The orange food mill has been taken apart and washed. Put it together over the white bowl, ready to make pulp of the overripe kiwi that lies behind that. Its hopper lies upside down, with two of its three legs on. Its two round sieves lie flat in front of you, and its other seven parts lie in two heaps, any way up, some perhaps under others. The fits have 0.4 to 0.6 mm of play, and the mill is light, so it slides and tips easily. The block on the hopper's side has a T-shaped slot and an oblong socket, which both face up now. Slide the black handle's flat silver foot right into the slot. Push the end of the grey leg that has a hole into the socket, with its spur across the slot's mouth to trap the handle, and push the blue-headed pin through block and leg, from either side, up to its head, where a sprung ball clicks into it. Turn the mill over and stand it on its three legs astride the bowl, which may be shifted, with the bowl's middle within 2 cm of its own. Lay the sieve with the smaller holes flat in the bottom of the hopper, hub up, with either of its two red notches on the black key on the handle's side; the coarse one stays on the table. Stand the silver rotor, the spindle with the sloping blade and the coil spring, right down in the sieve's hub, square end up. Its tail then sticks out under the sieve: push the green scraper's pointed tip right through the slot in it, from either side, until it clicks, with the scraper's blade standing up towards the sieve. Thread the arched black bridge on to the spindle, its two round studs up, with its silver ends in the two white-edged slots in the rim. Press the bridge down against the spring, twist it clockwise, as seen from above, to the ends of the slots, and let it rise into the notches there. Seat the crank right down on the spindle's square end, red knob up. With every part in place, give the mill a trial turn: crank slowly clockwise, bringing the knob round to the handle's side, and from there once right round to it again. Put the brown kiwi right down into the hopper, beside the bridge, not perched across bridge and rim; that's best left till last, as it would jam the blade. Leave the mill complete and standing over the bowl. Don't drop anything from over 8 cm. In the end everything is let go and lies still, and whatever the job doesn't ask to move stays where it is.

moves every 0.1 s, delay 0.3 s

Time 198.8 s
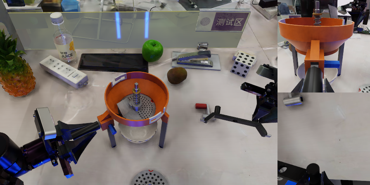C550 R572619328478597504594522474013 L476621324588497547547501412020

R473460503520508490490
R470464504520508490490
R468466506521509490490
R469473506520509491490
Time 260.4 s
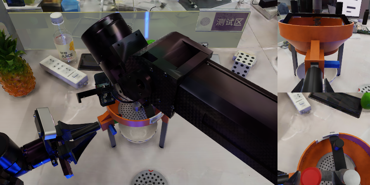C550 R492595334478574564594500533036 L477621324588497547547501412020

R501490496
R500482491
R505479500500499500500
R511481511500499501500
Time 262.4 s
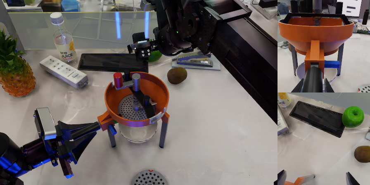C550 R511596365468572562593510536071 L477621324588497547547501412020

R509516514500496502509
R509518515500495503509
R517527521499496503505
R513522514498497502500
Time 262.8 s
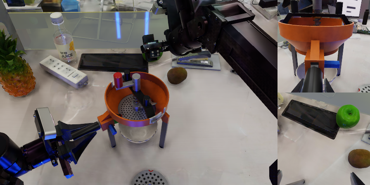C550 R517603373466572560592512538080 L477621324588497547547501412020

R510520511499496502500
R510521512500495503500
R517530516499496503500
R514524511499497501500
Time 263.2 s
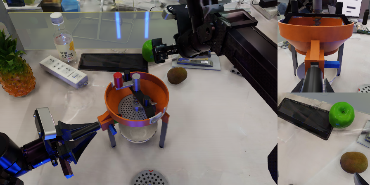C550 R523610379463572558591515539087 L477621324588497547547501412020

R511522509499496502500
R510523509500495503500
R515529511499496503500
R514523508499497502500
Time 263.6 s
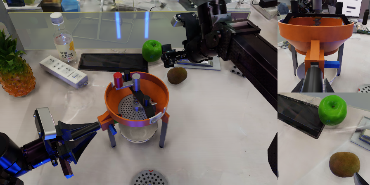C550 R529619383460572557590517541087 L477621324588497547547501412020

R508518505500497502500
R503514503500496502500
R505516503500496502500
R506515502499497501500
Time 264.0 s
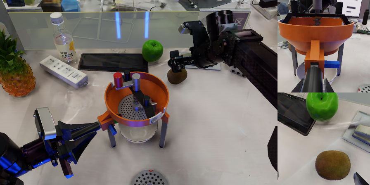C550 R535627387458572556589520542087 L477621324588497547547501412020

R504511502
R501509501500497502500
R501508501500497502500
R502508501500497502500
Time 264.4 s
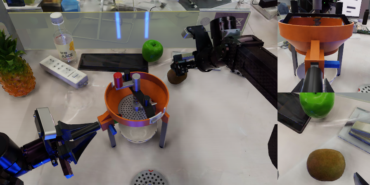C550 R538632388457571555588520543087 L477621324588497547547501412020

R502510500
R500509500
R499507500
R498505499
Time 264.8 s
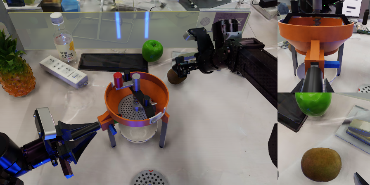C550 R540634389456571555587521544087 L477621324588497547547501412020

R498503499
R498503499
R498502499
R498502499
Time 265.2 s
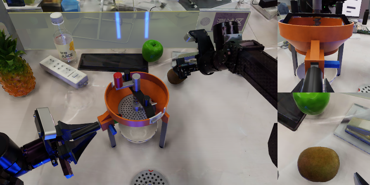C550 R540635389455571555587521544087 L477621324588497547547501412020

R498502499
hold
hold
hold
hold
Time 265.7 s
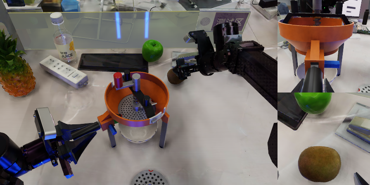C550 R540636389454571554586522545087 L477621324588497547547501412020

R496505501500502500500
R492510502500503500500
R489518504501505500500
R488523506502506501500
R493521508501506500500
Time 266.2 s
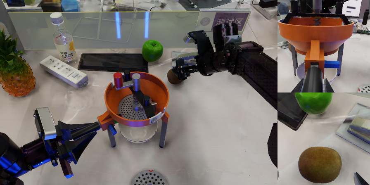C550 R539637389454570554586522545087 L477621324588497547547501412020

R496516508501504500500
R499508506
R499504504
R500500503501502500494
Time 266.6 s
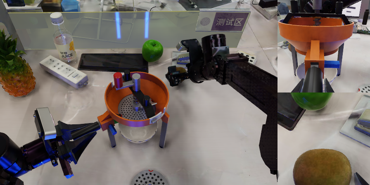C550 R535645390456570557588522542087 L477621324588497547547501412020

R500499502500501500494
R500500501500501500488
R500501500499501500488
R500501500500501500488
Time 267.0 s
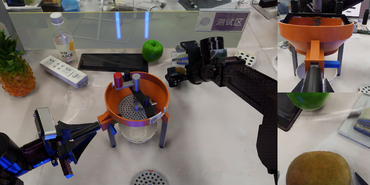C550 R535647391456569558588522541083 L477621324588497547547501412020

R500501500500501500488
R500500500500501499488
R500500500499501499488
R500500500499501499488
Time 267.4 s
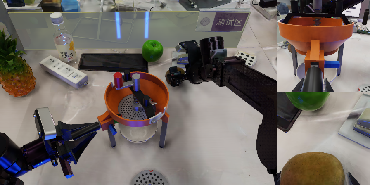C550 R535647391456569558589522541069 L477621324588497547547501412020

R500500500500500500494
R500500500500500500494
R500500500500500500494
R500500500500500500504
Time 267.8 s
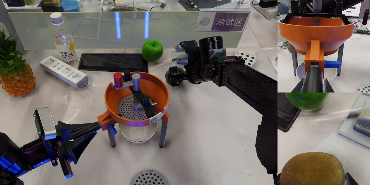C550 R535647391457569558589522540066 L477621324588497547547501412020

R500499500
R500498500
R500488500
R500479499
R504466495498504502500
R509457492496507504500
R510455487494512507500
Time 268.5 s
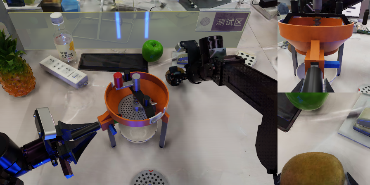C550 R535646391457570557589522540066 L477621324588497547547501412020

R510460482491515509500
R507466478488517510500
R503469477487516510500
R501471477487516510500
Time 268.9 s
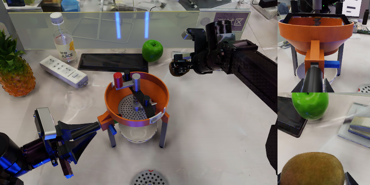C550 R537632388459571557591529530066 L477621324588497547547501412020

R499472477488517510500
R498471478488517510500
R497472479488517510500
R496475478488517510500
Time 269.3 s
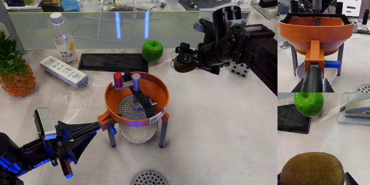C550 R538621380462575554590542505066 L477621324588497547547501412020

R495476478488517510500
R493476478488517510500
R492478478488517510500
R490480478488517510500
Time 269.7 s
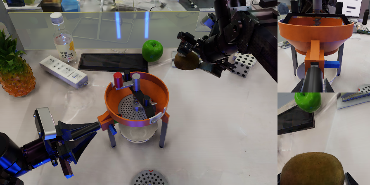C550 R537612373464578551583552480066 L477621324588497547547501412020

R488481479488517510500
R486482479488518510500
R486484478487518510500
R484486478488517510500
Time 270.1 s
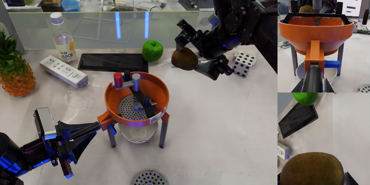C550 R533605365464581546570556456066 L477621324588497547547501412020

R483487478488517509500
R481488479488517509500
R480490479487518510500
R479492479487518510500
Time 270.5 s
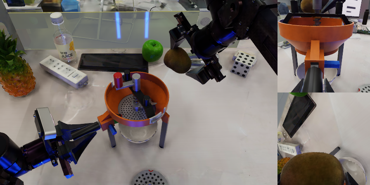C550 R526600358463583542551555434066 L477621324588497547547501412020

R480493481489516508500
R485493486493512506500
R489495490494510505500
R491497492495508504500
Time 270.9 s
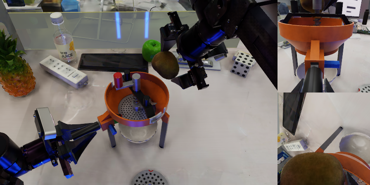C550 R517597351462585536530549418066 L477621324588497547547501412020

R490498492495507503500
R492499492496506502500
R494499494497505502500
R495500495497504502500
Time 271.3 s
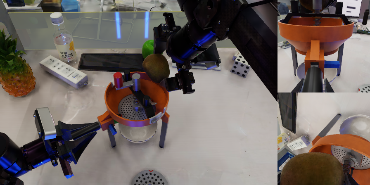C550 R512596347460585535517544412066 L477621324588497547547501412020

R495498496498504502500
R494498496498504502500
R494498496499503502500
R497498497
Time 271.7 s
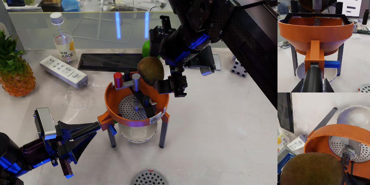C550 R509596345460585533511540409066 L477621324588497547547501412020

R500497499
R501497500
R501497500
R501497500
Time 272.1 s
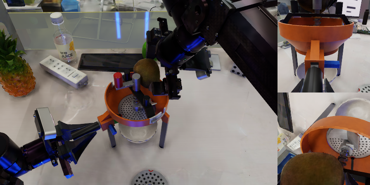C550 R507597344459585533507539408066 L477621324588497547547501412020

R501497500
R501498499
R501498499
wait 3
R503507500498500500500
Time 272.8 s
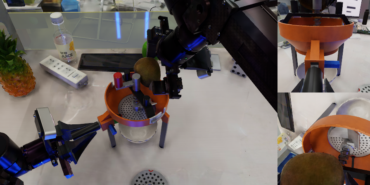C550 R508595344459585533507539408066 L477621324588497547547501412020

R506513501
R506517501
R503515501500499501500
R499507501
R499506501
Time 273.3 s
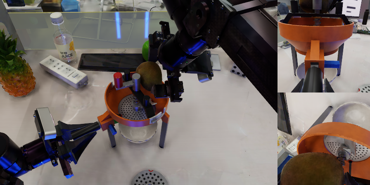C550 R509600344460586532506537407066 L477621324588497547547501412020

R499508501
R500509500
R500505500
R499503501
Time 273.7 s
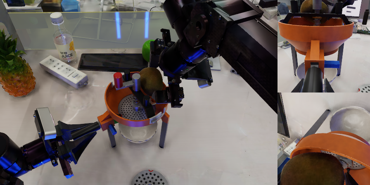C550 R509604344460586531506537407066 L477621324588497547547501412020

R499504501
R500507500
R500506500
R500502501
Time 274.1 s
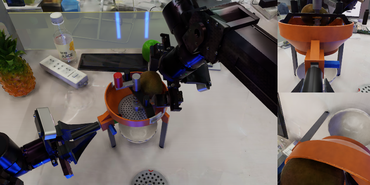C550 R509607344460586531506537407066 L477621324588497547547501412020

R500500501
hold
hold
hold
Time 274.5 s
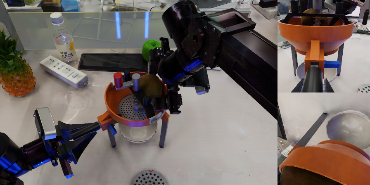C550 R509609344459586531507537407066 L477621324588497547547501412020

hold
hold
hold
hold
hold
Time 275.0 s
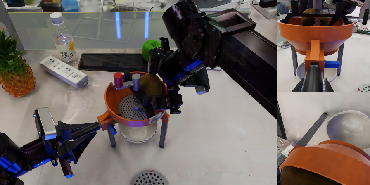C550 R509609344459586531507537407066 L477621324588497547547501412020

R498500500500500500490
R496500499
R496500500500500500514
R495499500500501500511
R497499501500501500507
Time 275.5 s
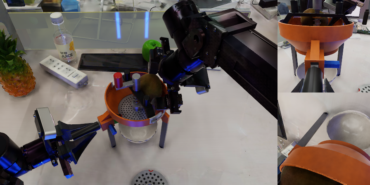C550 R509609344459586531507537407066 L477621324588497547547501412020

R497500501
R501492500
R503484499
R505476497498501500500 L500500500500500500525
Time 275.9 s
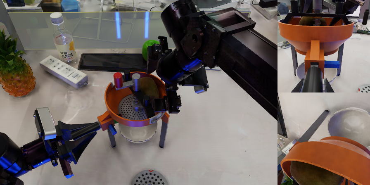C550 R508608344458585532507538408076 L477621324588497547547501412020

R506472496497501501500 L500500500500500500525
R505473494496501501500 L500500500500500500520
R504476493496500501500 L500499500
R502489494496500500500 L499490499
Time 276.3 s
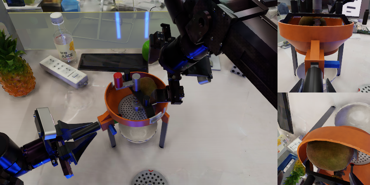C550 R509598345458584534506540409076 L477621324588497547547501412032

R502499495496500500500 L498481499
R500505497497500499500 L498473499
R500504499 L498476499
R499504500 L497479500
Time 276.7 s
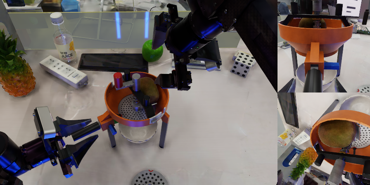C550 R510588344456583533505540408076 L476619324588497547547501412044

R500505500 L497488500
R500506500 L498489500
R500505500 L499489500
R500504500 L499487500
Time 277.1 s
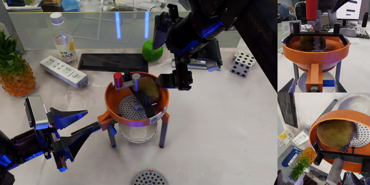C550 R510588343456584533505539408076 L476610323588497547547501412044

R500502499 L498490500
L498491501
L499491501
R499498500 L499492500
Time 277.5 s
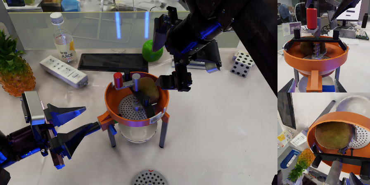C550 R510590343456584531506537407076 L476607323588497547547501412044

R499498500 L499493500
R500498500 L499493501
L499495501
L499496501
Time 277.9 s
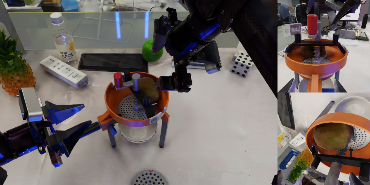C550 R510590343457585531506537407076 L475604323588497547547501412044

L499497501
L499497501
L499497501
L500497501
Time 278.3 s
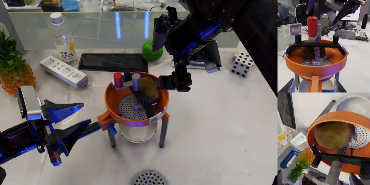C550 R510590343457584531506537407076 L475603323588498547547501412044

hold
hold
hold
hold
hold
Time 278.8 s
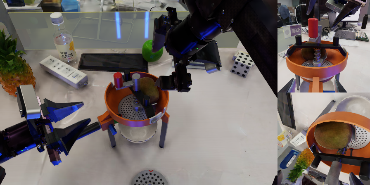C550 R510590343457584531506537407076 L475603323588497547547501412044

hold
hold
hold
hold
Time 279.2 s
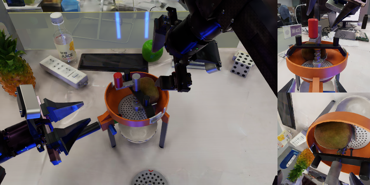C550 R510590343457584531506537407076 L475603323588497547547501412044

hold
hold
hold
hold
